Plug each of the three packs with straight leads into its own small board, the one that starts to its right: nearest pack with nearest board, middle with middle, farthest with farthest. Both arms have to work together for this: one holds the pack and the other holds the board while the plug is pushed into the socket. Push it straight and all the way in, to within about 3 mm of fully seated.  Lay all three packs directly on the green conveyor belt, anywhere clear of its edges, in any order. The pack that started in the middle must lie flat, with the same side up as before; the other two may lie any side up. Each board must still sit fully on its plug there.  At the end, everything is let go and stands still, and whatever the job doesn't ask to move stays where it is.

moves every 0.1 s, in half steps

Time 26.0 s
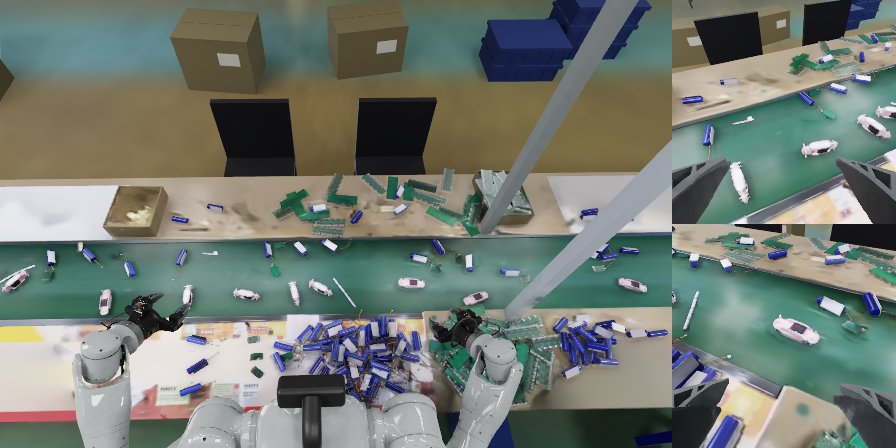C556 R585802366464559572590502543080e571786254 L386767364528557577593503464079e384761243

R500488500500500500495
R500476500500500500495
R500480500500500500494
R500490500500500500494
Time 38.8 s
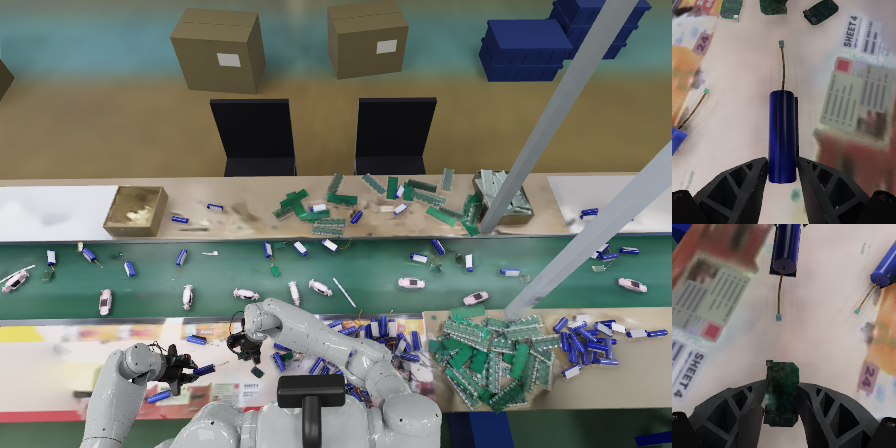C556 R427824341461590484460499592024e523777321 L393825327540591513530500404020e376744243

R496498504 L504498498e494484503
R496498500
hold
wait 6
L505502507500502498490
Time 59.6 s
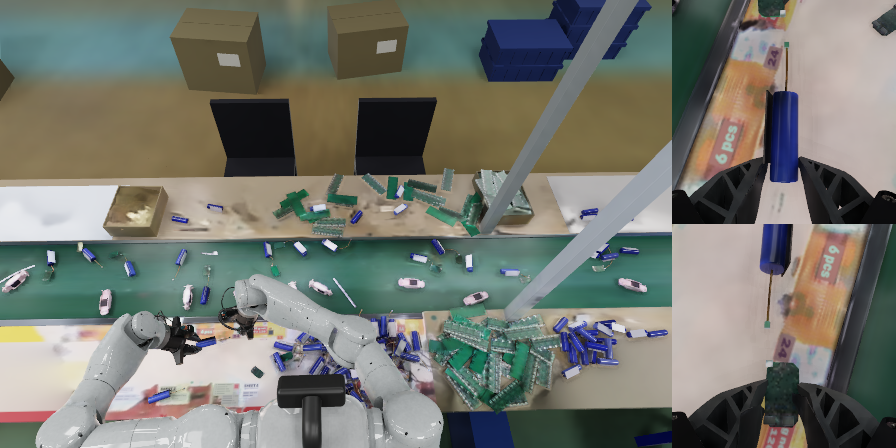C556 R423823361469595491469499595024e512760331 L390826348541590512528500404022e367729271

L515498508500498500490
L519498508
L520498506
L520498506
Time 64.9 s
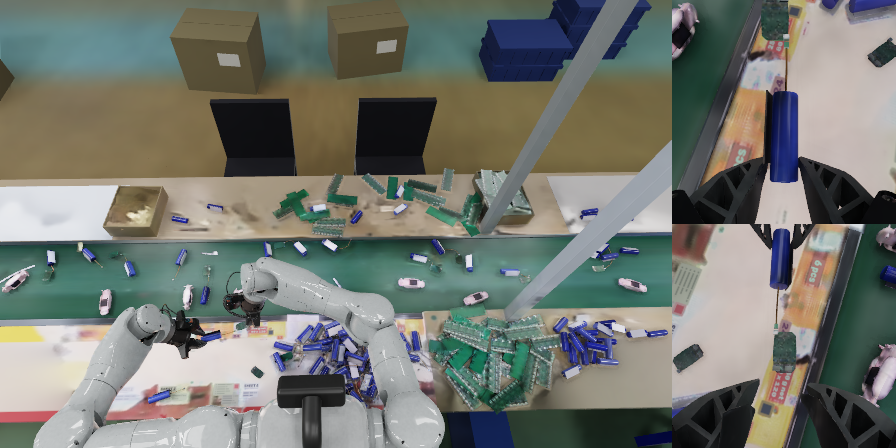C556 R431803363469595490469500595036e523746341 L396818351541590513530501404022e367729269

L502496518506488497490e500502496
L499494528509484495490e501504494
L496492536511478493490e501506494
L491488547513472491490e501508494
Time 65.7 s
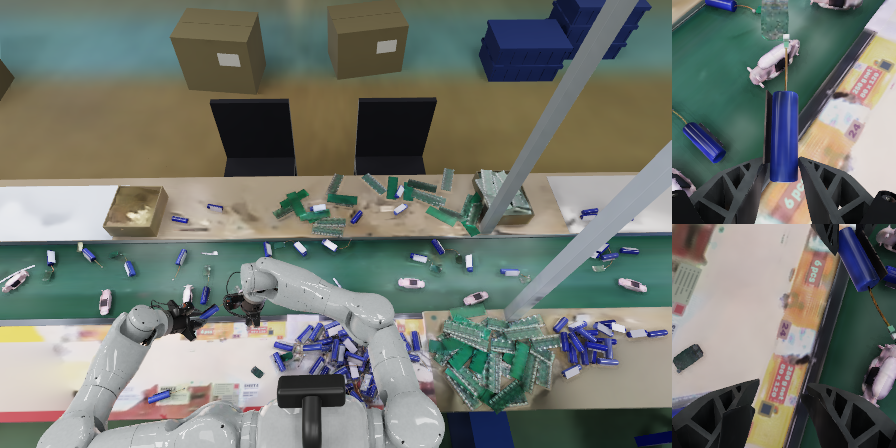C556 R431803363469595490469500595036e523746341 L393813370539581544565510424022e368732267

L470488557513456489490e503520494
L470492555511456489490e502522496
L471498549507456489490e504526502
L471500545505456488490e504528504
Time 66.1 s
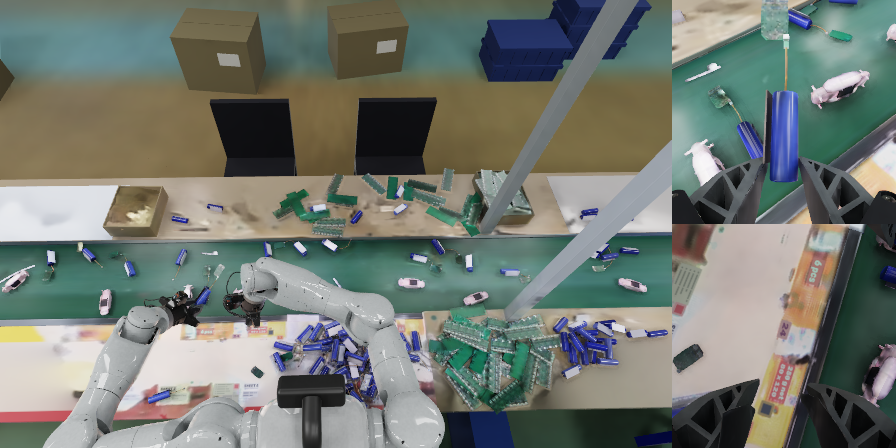C556 R431803363469595490469500595036e523746341 L387812381528575560586508450022e368737266

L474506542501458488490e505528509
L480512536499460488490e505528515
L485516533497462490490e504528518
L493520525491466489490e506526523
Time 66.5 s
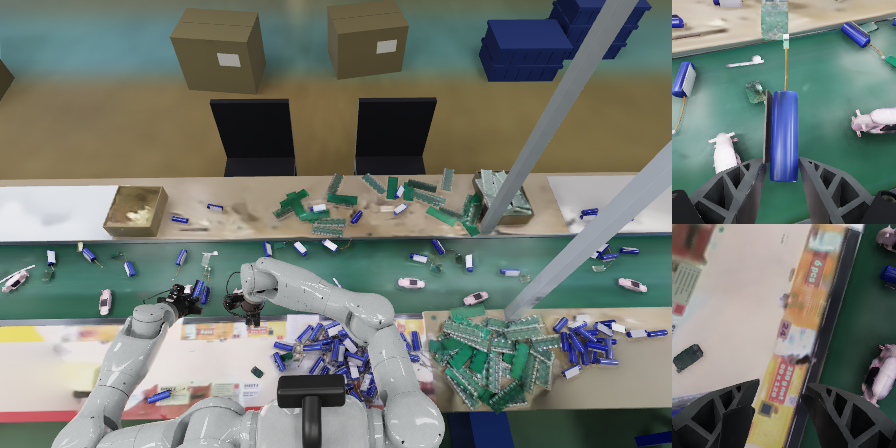C556 R431803363469595490469500595036e523746341 L383814387516574565597499477022e369742269

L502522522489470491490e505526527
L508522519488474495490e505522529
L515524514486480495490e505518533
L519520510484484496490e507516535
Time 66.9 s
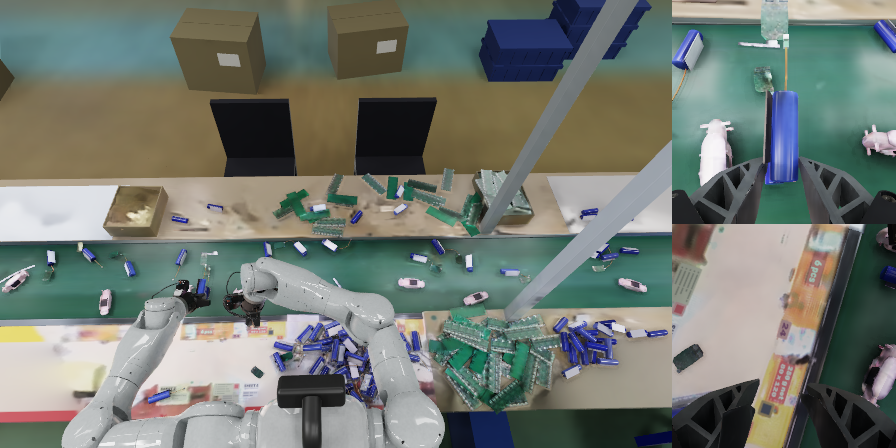C556 R431803363469595490469500595036e523746341 L385819390509580560600493495022e370746275

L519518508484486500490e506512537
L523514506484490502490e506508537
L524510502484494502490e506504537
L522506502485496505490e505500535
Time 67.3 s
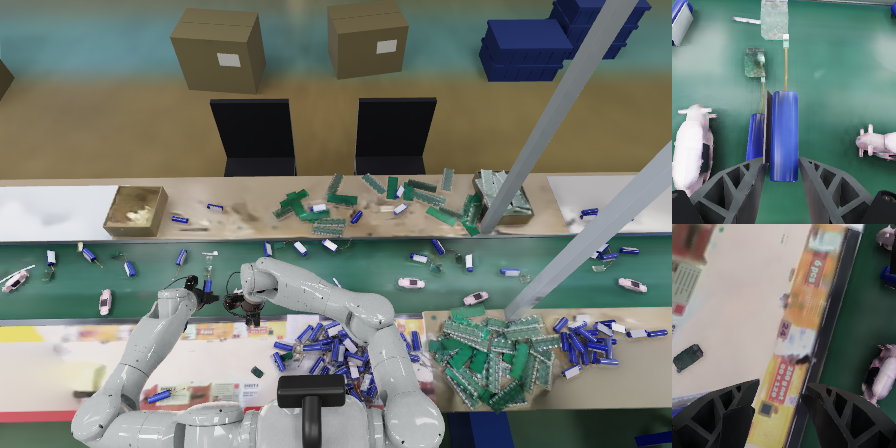C556 R431803363469595490469500595036e523746341 L390822391504586550600494502022e372748282

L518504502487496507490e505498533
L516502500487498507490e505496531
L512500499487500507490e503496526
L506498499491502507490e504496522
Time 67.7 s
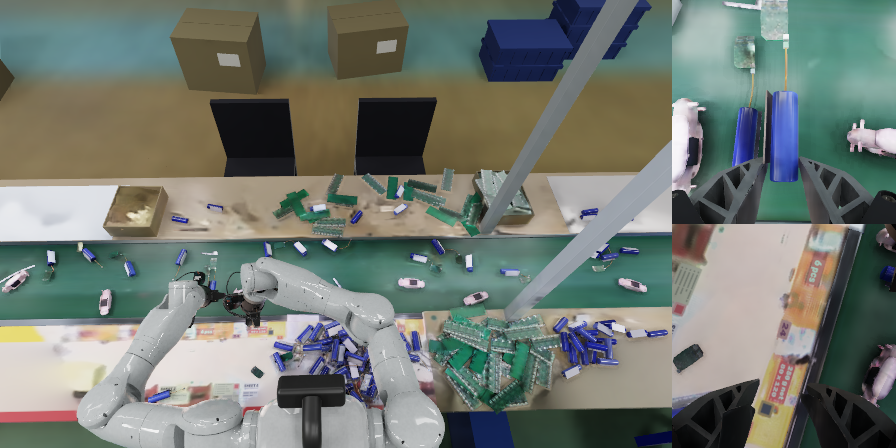C556 R431803363469595490469500595036e523746341 L393822391500590543600499503022e373748288

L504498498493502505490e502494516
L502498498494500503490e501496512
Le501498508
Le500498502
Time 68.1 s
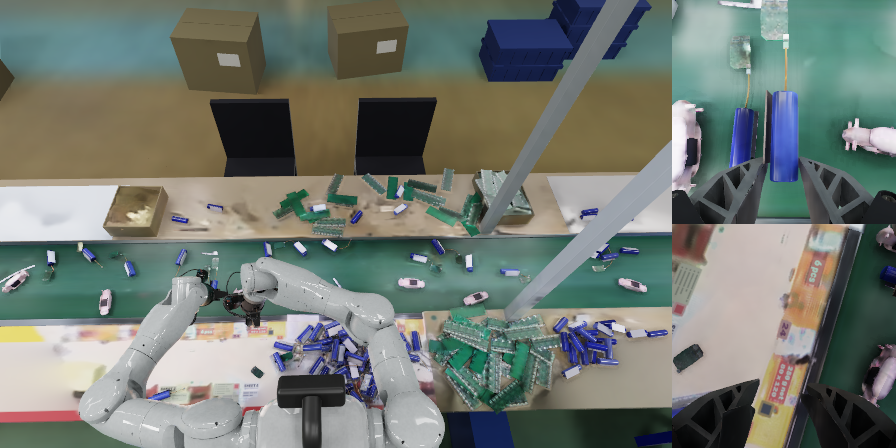C556 R431803363469595490469500595036e523746341 L394821391498592540600501502022e373747290

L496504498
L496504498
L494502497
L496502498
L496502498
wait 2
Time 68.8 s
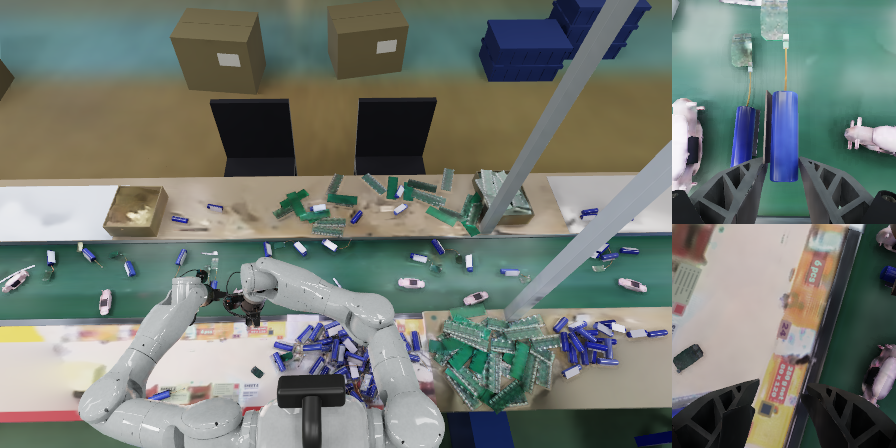C556 R431803363469595490469500595036e523746341 L394822390498592540600501503022e373747290

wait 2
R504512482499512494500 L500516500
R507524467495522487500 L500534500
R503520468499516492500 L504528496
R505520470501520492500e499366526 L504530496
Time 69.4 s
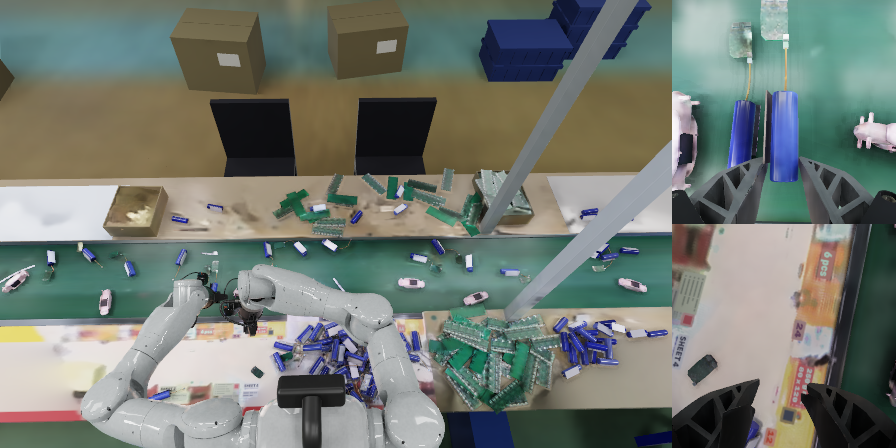C556 R430806357471595489479505598036e523744341 L393826390497592540600501503022e373748290

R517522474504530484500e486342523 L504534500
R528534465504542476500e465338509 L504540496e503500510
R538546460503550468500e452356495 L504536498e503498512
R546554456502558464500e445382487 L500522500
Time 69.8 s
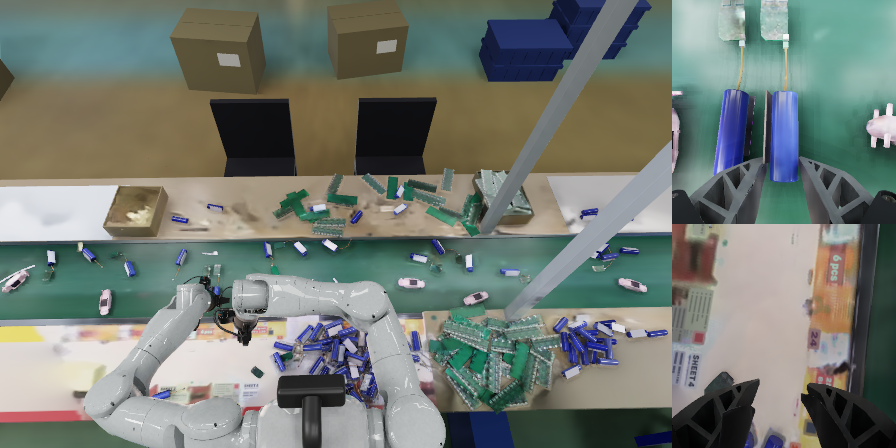C556 R428808350473596491489507599036e520729343 L393833390498592539600501503022e374749292

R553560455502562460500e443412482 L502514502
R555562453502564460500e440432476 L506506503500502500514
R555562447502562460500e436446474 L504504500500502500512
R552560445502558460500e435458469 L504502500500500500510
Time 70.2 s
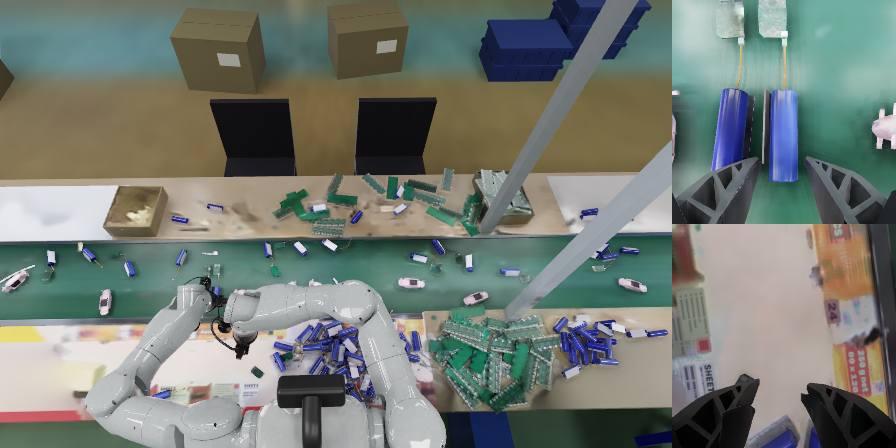C556 R431815343484599495517508598036e513721341 L393834390497592540600502503032e374749292

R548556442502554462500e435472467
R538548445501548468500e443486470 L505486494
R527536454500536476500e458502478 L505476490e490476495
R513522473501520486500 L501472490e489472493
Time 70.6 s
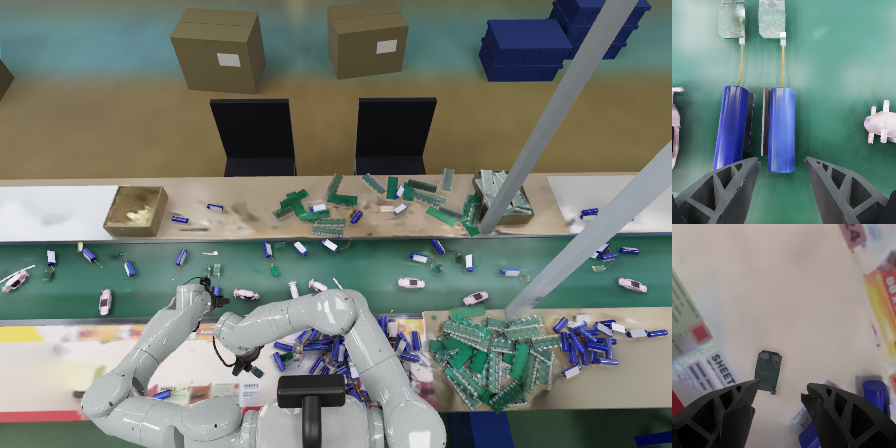C556 R437823333502600496546502589036e504719336 L393831389498592540600501503033e373747291

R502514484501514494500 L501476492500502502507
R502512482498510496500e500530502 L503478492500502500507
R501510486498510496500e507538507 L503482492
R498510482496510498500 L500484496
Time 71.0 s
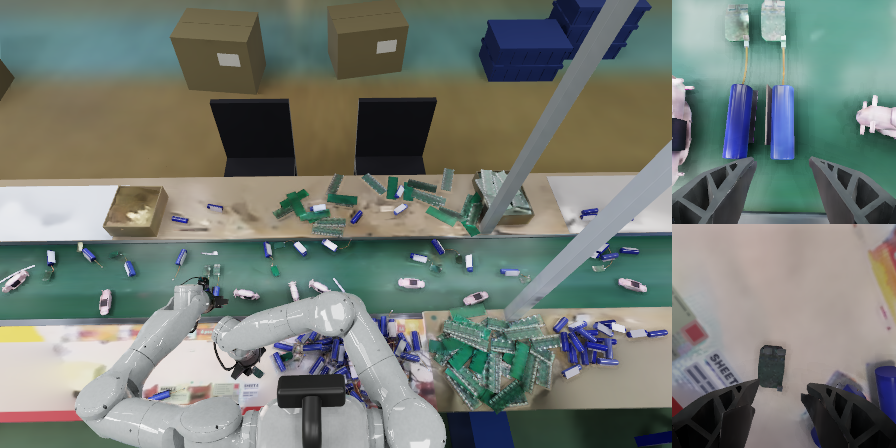C556 R438825331505600497552500585036e503723336 L394828387498592539600501503039e372744290

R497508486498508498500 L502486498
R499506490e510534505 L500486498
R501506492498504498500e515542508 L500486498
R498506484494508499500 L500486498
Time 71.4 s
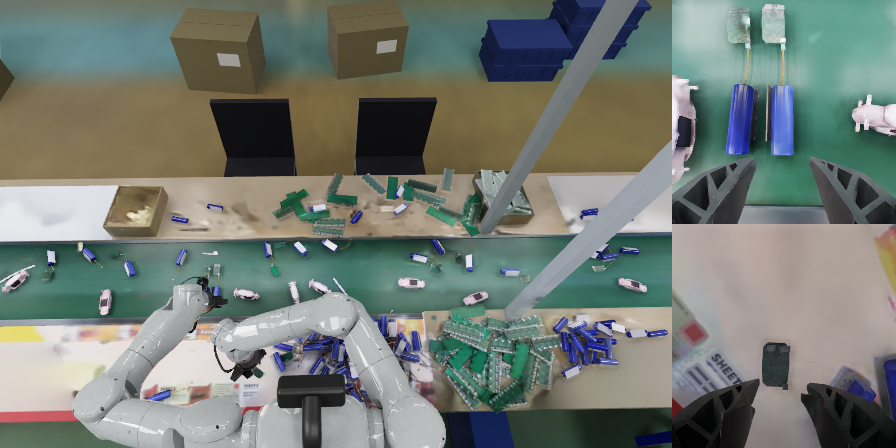C556 R438826329507600496556499583036e504728337 L394826386498592539600501503039e371743289

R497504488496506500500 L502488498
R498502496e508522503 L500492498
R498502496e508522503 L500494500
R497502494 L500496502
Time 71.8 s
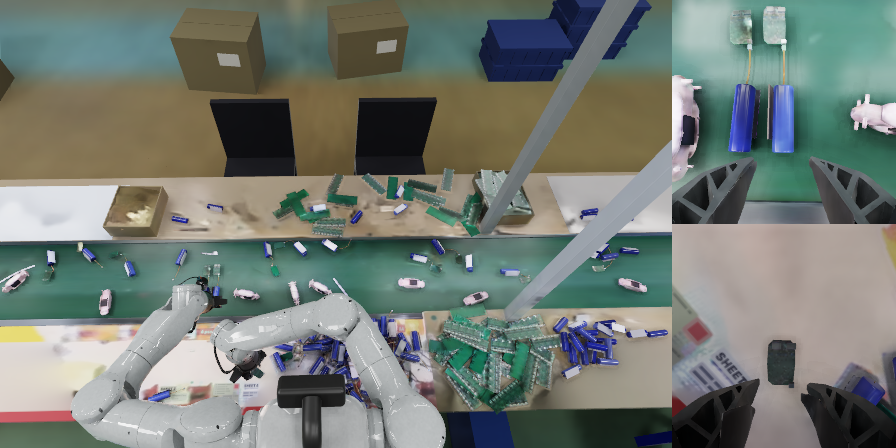C556 R438826328508600495557500582036e505731337 L393825386498592539600501503039e371742288

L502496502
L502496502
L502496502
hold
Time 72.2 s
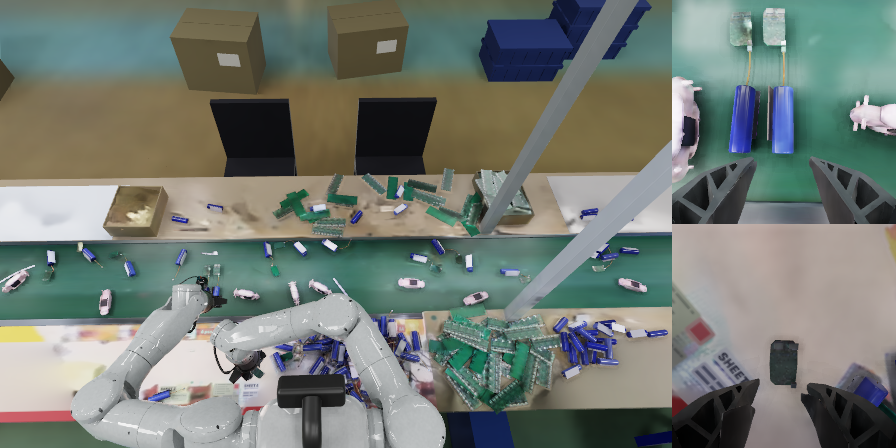C556 R438826328507600495557500582036e505731337 L394825386498592539600501503039e371742288

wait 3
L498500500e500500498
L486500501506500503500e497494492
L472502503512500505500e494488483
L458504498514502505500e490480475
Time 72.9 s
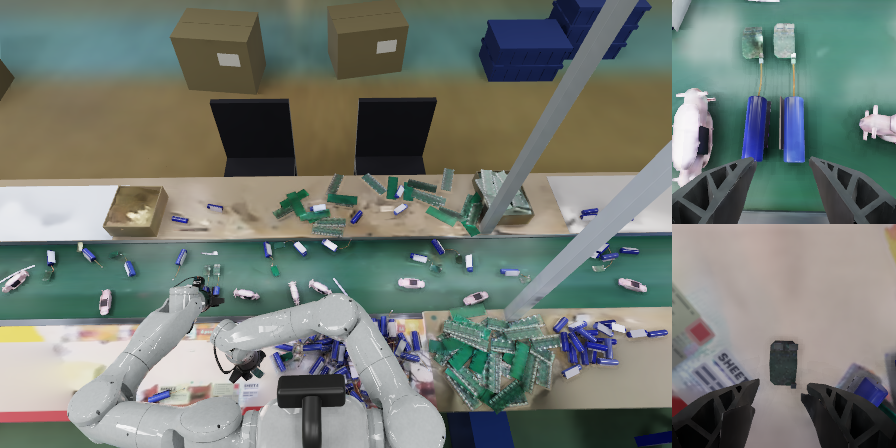C556 R438826328507600495557500582036e505731337 L390824388496589546600503502039e370740286

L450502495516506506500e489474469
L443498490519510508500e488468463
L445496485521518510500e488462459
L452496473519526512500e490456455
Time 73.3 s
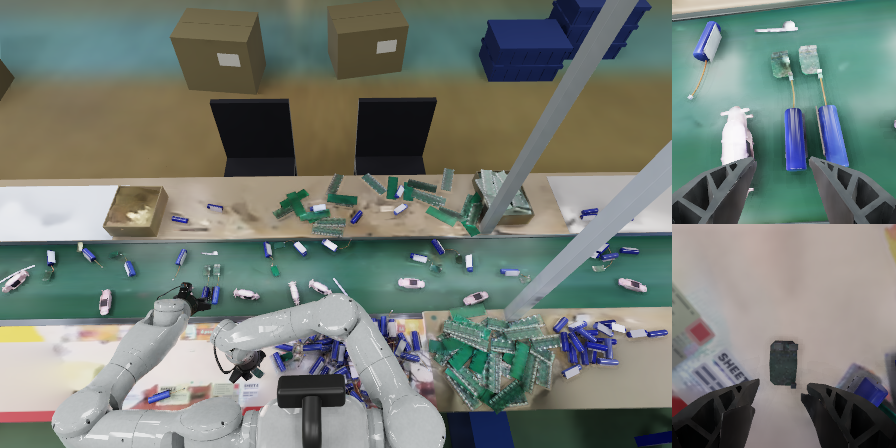C556 R438826328507600495557500582036e505731337 L380821387497580560599510492039e368733279

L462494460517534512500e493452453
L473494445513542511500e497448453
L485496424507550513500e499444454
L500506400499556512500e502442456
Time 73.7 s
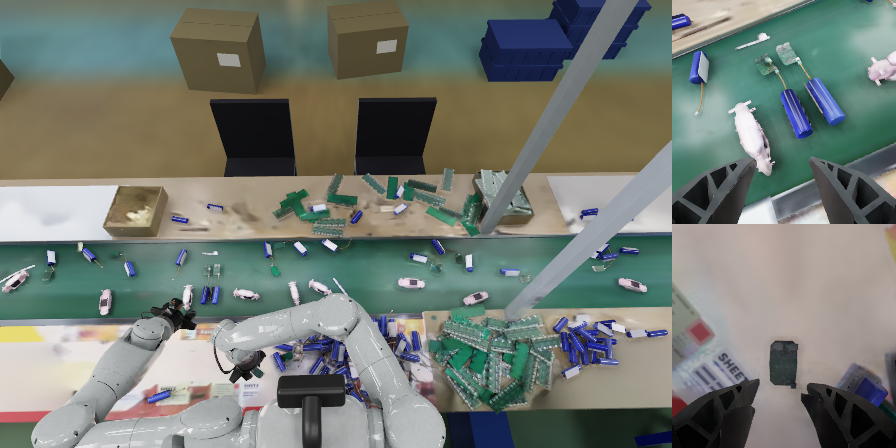C556 R438826328507600495557500582036e505731337 L376819376512574566590520461039e367723269

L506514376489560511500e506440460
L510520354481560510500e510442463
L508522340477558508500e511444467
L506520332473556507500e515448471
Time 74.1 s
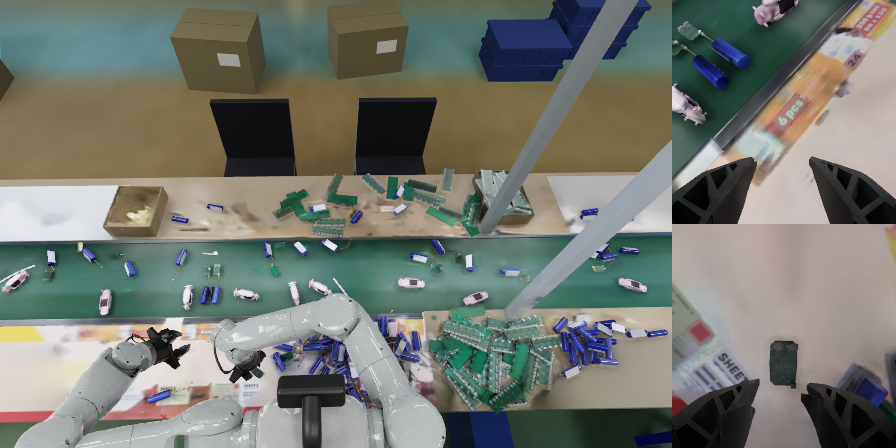C556 R438826328507600495557500582036e505731337 L379822347532582547563518424039e369711262

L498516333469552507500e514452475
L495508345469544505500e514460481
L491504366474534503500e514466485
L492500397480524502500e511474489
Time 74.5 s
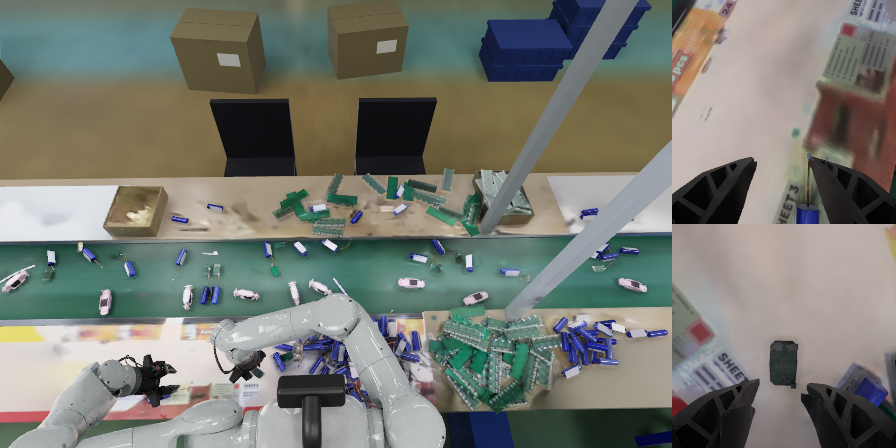C556 R438826328507600495557500582036e505731337 L378823319539590520537504407039e372704258

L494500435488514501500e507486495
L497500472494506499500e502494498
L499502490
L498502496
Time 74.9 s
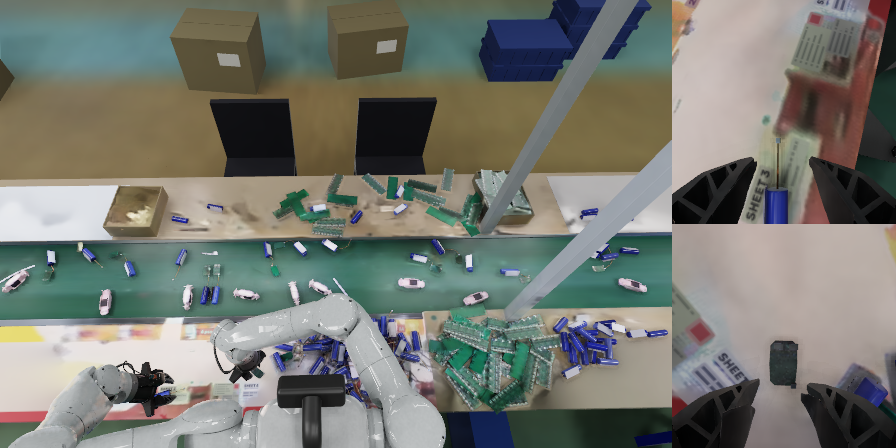C556 R438826328507600495557500582036e505731337 L377823313540591514533501406039e373702258

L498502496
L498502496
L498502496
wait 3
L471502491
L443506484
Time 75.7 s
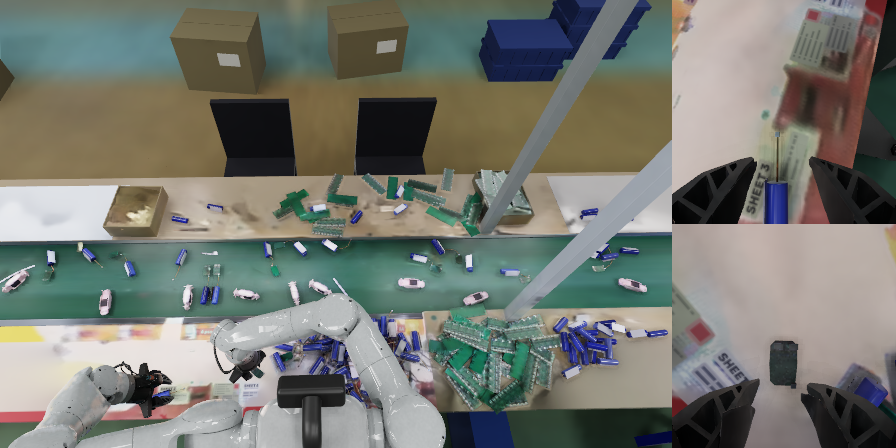C556 R438826328507600495557500582036e505731337 L374823312541590514532500405039e372703259

L451506487
L457506490e497494530
L457506490e496494536
L449508485
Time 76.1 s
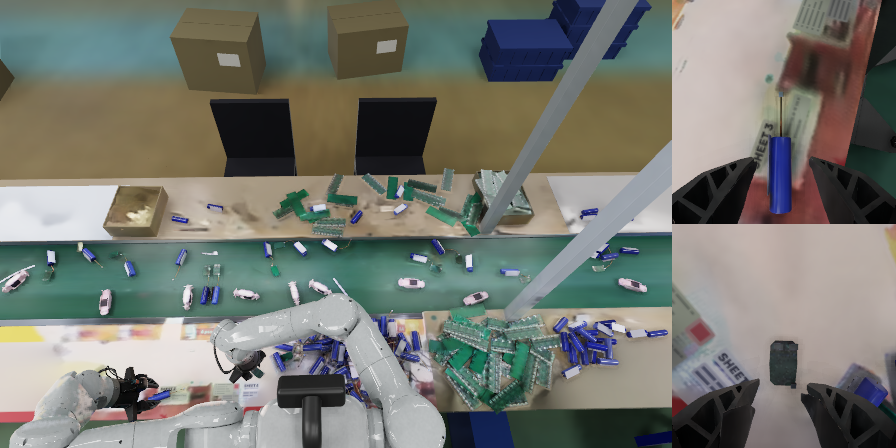C556 R438826328507600495557500582036e505731337 L365824310541590514533500405039e371703263

L471504493500502502500
L478502496
L478502494e497496526
L475504493e499496530
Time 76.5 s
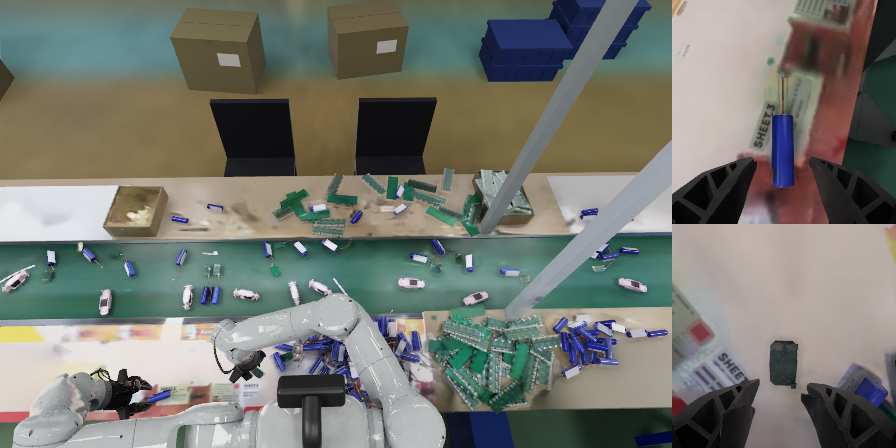C556 R438826328507600495557500582036e505731337 L360825309541590514532501405039e371704265

L477504494
L482502496
L488500499
L490502499
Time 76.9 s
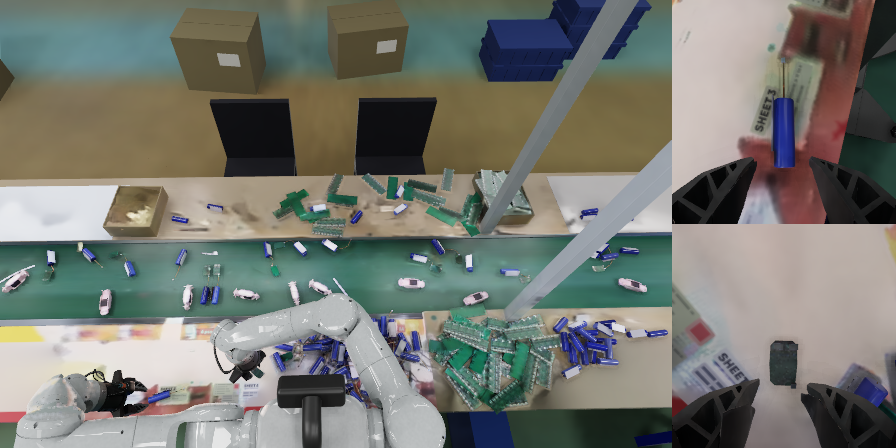C556 R438826328507600495557500582036e505731337 L357825308540591514532500405039e371704268

L490502499e500498520
L490502497e500496522
L486500495
L490498499
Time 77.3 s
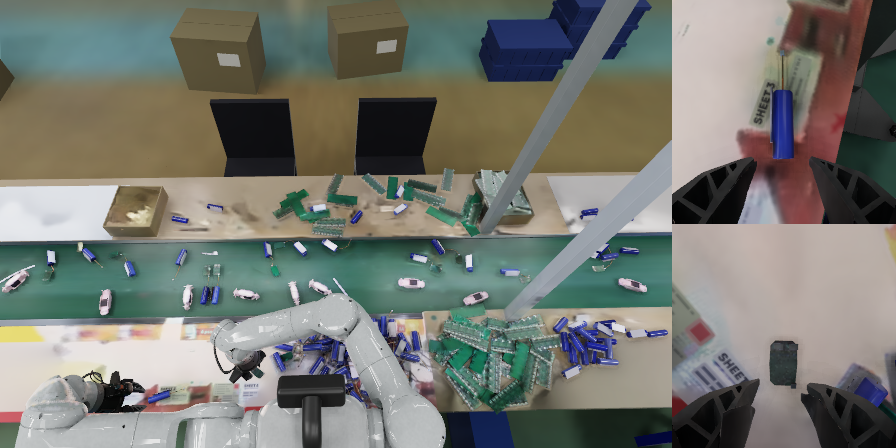C556 R438826328507600495557500582036e505731337 L355826307540591513532500405039e370704270

L496498502
hold
hold
R496512504 L506512503
R491522505 L510524505500498500500
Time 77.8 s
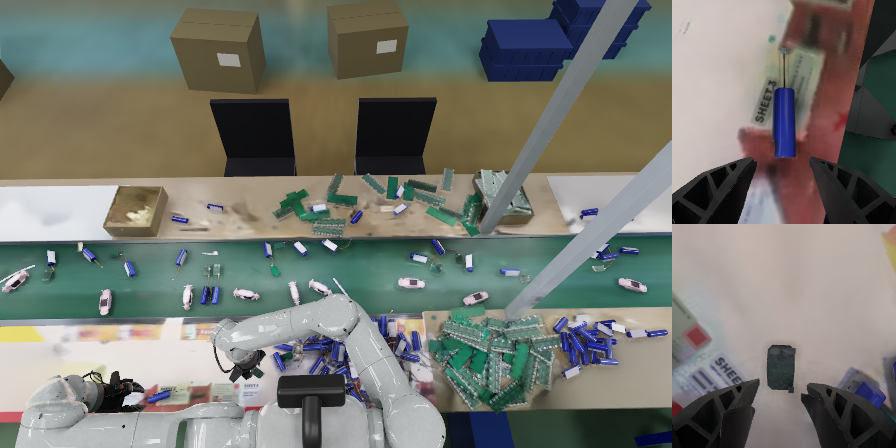C556 R437828329507600495557500582036e504733337 L355827308540591514532500405039e370705270

R492522501 L512524505
R496520498e506544497 L510518505
R500518496e510546497 L508516505
R499516488 L508514503
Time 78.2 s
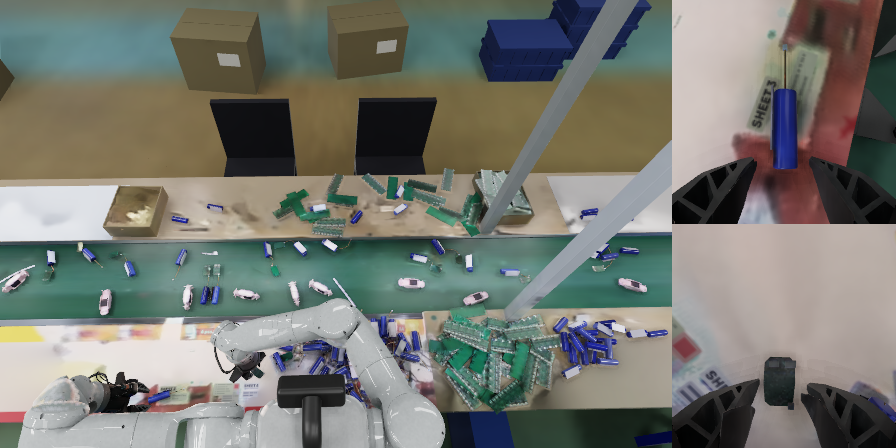C556 R437831329508600495557500582036e505739336 L357831308540591514532500405039e370708271

R499512494 L506512503e499502514
R498508498 L504508502e501500514
R500508498e504522496 L504508500
R500510496e506526497 L504508502
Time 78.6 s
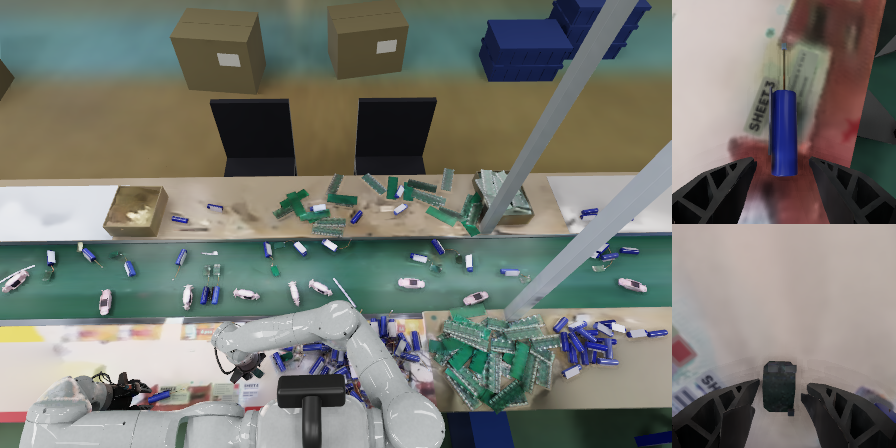C556 R437833329508600496557499582036e505741335 L358832308540591514532500405039e369708272

R499512494 L506510503
R498510496 L504508502
R500504498 L502504502
R500502496
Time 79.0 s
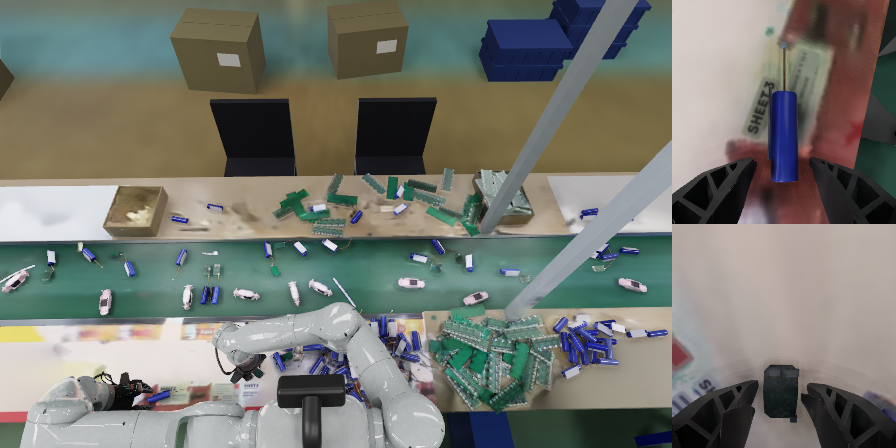C556 R437835329507600495557500582036e505744335 L359834309540591514532500405039e369709272

hold
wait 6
R500502500 L502500500500500500461
R500506500 L502500500500500500461
R500506500500500500495 L502500500500500500474
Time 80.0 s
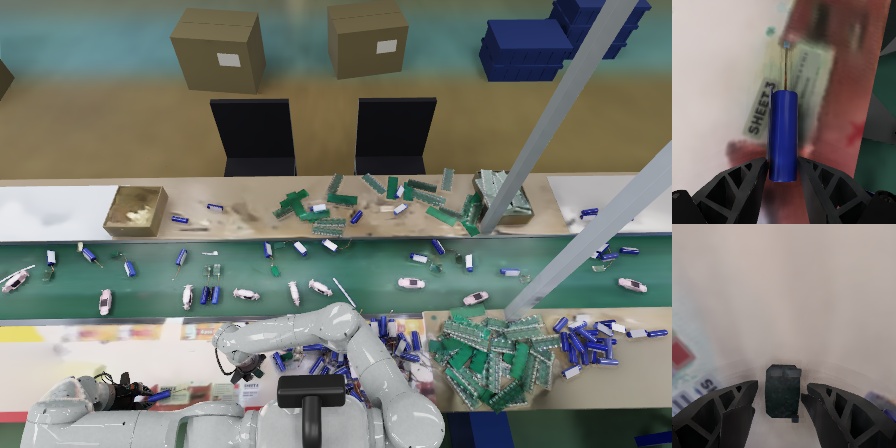C556 R437835329507600495557500582035e505744335 L359834309540591514532500405021e369709272

R500504500500500500495 L500500500500500500480
R502504500500502500494 L500500500500500500480
R502504500500502500494 L500500500500500500480
R502504500500500498494
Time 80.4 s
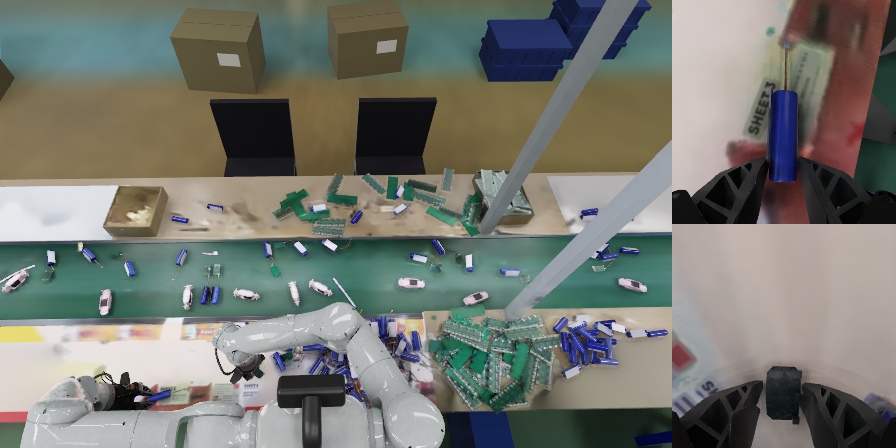C556 R437835329507600495557500582029e505744335 L359834309540591514532500405021e369709272

R502504498500500498494
R502502498500500498494
R504500500500500500494
R504502500500500500494
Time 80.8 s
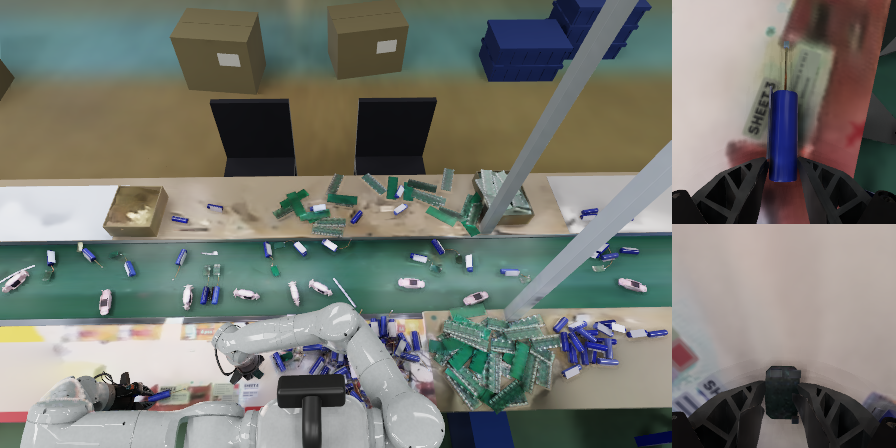C556 R437835328507600495557500582024e505744335 L359834309540591514532500405021e369709272

R504502502500500500495
R502502502500500498495
R502492502500500498507 L500498500
R502482502 L500494500
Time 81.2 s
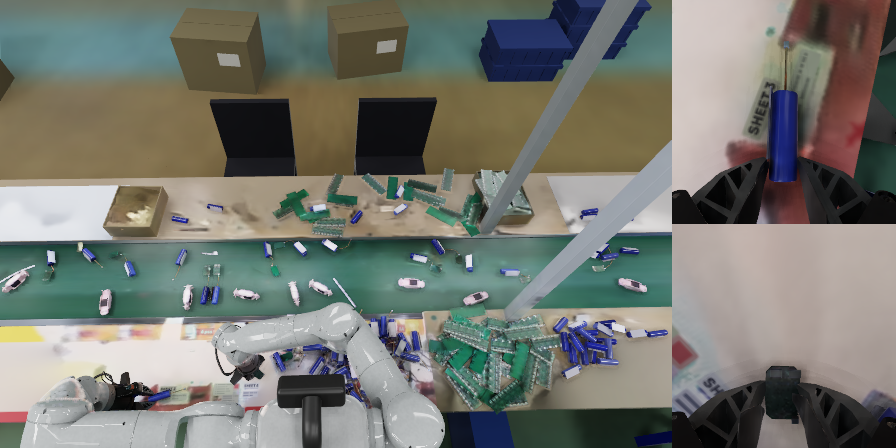C556 R437834328508600494557500582024e505743335 L359834309540591514532500405021e369709272

R497464506502504500500 L500492500
R493450509502510502500 L498492500
R491462509500522502500 L500492500
R493478509500534500500 L500490500
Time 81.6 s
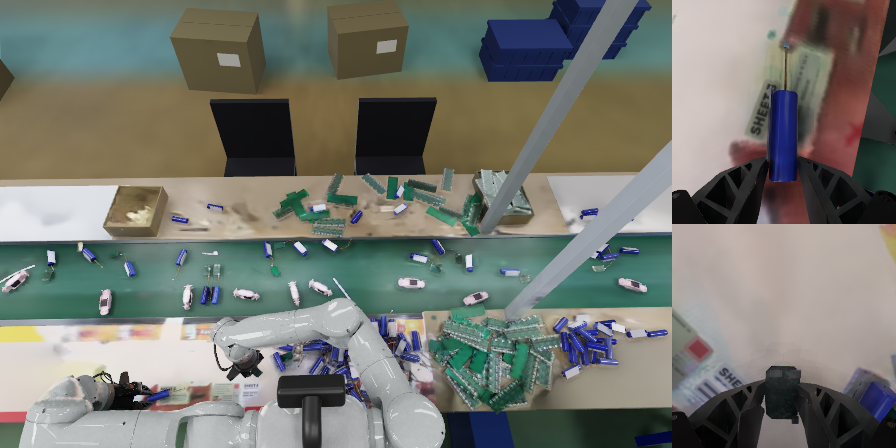C556 R436828328507600493567501574024e506740336 L359832309540591514532500405021e370707272

R493488509498538500500 L500484500
R493490511498538500500e510520501 L500478500
R493492511498538500500e512528499 L506476501
R490494503496540502500 L514476503500498502490e511468511
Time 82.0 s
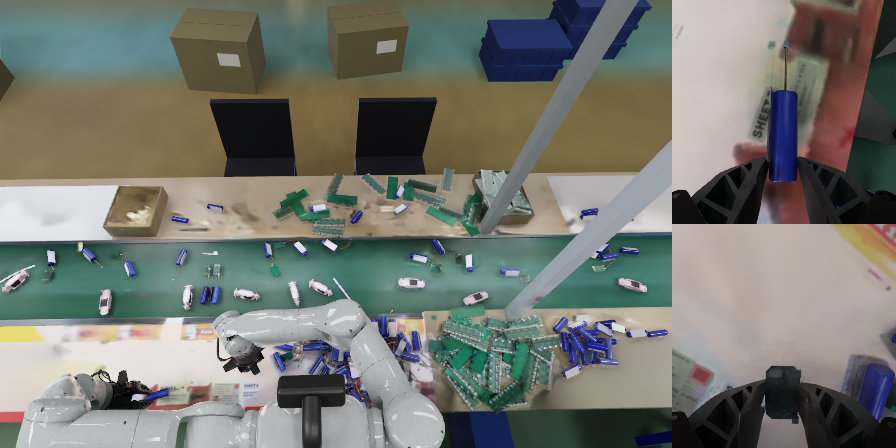C556 R435827330505599490585501553024e508743336 L359828309539591514533500406021e371704273

R489492505498540502500 L523482506498496504490e513464511
R491492507498538502500 L532486505496496504490
R491492507496538502500e511528495 L537490508498494502490
R491492507496538500500e511534493 L535490509500494504490
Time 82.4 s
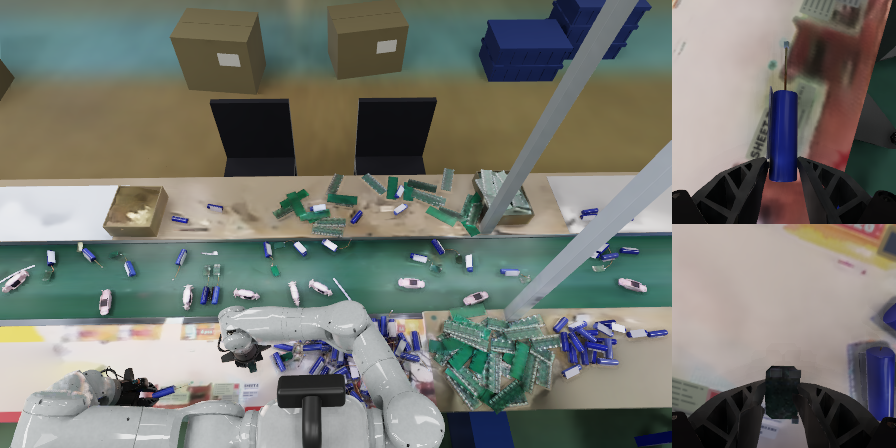C556 R434826332502599488596502527024e510746336 L365826310536592514537499407021e373698274

R490494501496538502500 L535488509500496504490
R489494505496538502500 L535486509500496504490
R491492507496538502500 L535488511500496504490
R491492507498538500500 L537488512498496504490
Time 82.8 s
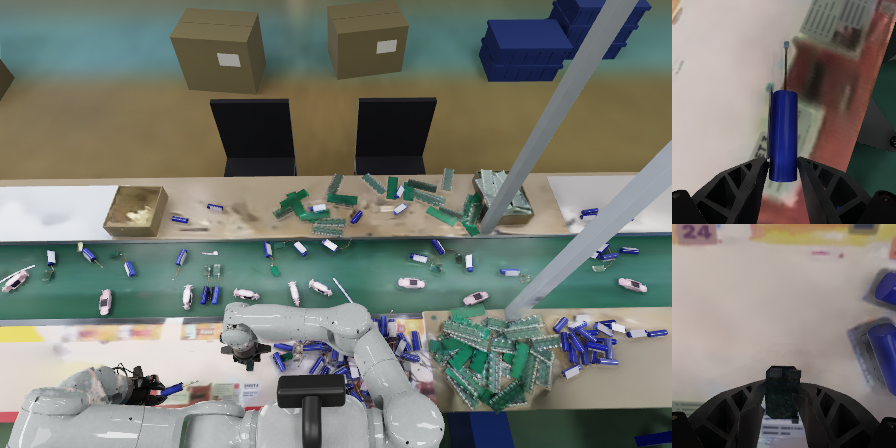C556 R432825333498599487600502499024e511750336 L372824311532594513540499408021e375693274

R491492507498538500500e507524493 L537488514498496504490
R490492503496538502500e509528493 L535488513500496504490
R488494499494538503500 L535488511500494504490
R489492505496536502500 L535488511500494504490
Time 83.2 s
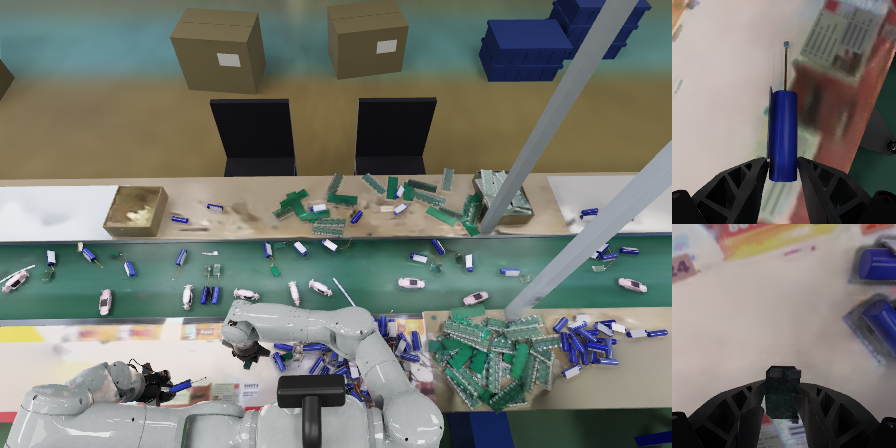C556 R431824334494599486596502471024e513753335 L378822313528595513543499410021e377689274

R489492507498538502500 L535488511500496502490
R491492507498538502500 L535488511500496502490
R491492505498536502500 L535488511500496504490
R489492507498538502500 L537488512500496504490
